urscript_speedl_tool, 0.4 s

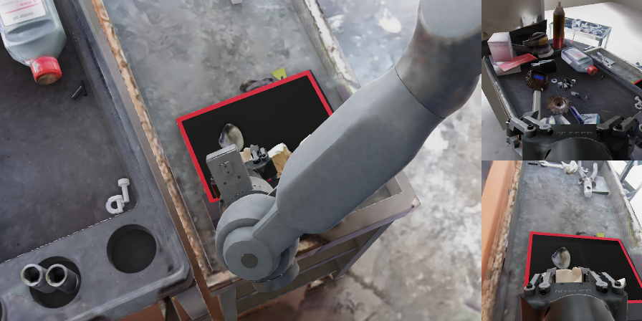R -1 970 339, -5 78 63, 92 -21 34, 37. L -462 691 130, 19 59 78, 98 -5 -20, 102. Camera 865, 0 95 32, 100 0 0

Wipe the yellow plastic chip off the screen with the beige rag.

speedl(in_tool([0.042, -0.003, 0.045, 0.00, 0.00, 0.00]), a=5) # right
rq_move(255) # right
speedl(in_tool([0.000, 0.000, 0.000, 0.00, 0.00, 0.00]), a=5) # left
rq_move(0) # left
